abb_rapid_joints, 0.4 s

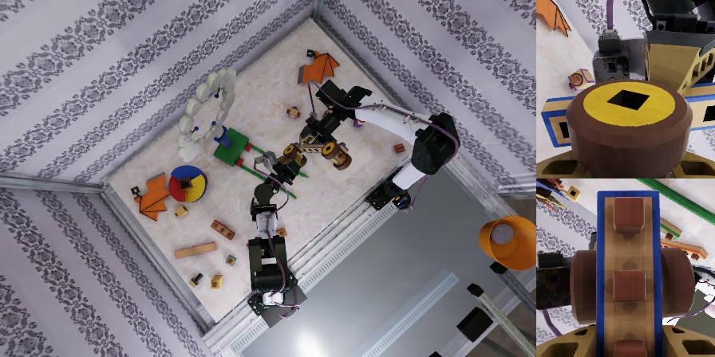R joints 4 105 75 -54 -69 60, 328 -119 161, -5 93 -37, -81 -26 -53, 31. L joints -33 120 50 70 45 -56, 329 -72 136, 18 -98 0, -55 -10 83, 31. Camera 259 98 950, 9 -6 -99, -65 -76 -1
T_ROB_R: MoveAbsJ [4.5,105.0,74.7,-54.0,-68.6,60.4], vmax, fine, tool0;
T_ROB_R: g_MoveTo 31.2;
T_ROB_L: MoveAbsJ [-33.3,119.7,50.2,70.2,44.5,-56.0], vmax, fine, tool0;
T_ROB_L: g_MoveTo 31.3;

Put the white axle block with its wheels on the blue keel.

T_ROB_R: MoveAbsJ [5.1,104.9,75.1,-54.2,-68.6,60.0], vmax, fine, tool0;
T_ROB_R: g_MoveTo 0.0;
T_ROB_L: MoveAbsJ [-31.8,121.3,52.3,69.6,43.9,-56.0], vmax, fine, tool0;
T_ROB_L: g_MoveTo 0.0;
